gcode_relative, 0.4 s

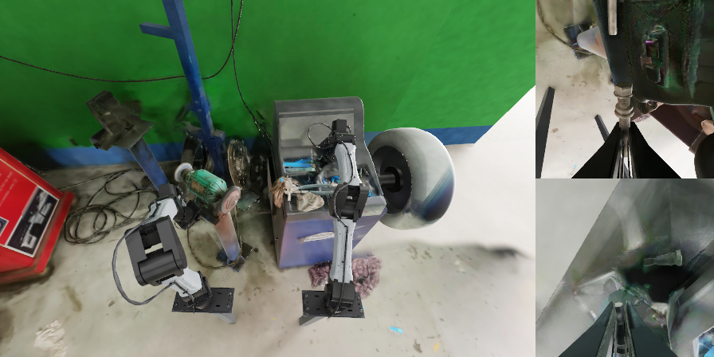R 616 -254 940, 56 9 -82, -56 -69 -46, 10. L 300 300 860, 36 -26 -90, 67 -60 44, 7. Camera -120 -1 1676, 62 1 -79, 3 -100 0

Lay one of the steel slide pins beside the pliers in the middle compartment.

T1 G91 G1 X-19.5 Y-35.8 Z2.8 A-6.8 B1.6 C8.2 S4.7
T2 G91 G1 X-31.4 Y-5.9 Z38.5 A0.5 B-3.9 C-7.3 S2.3
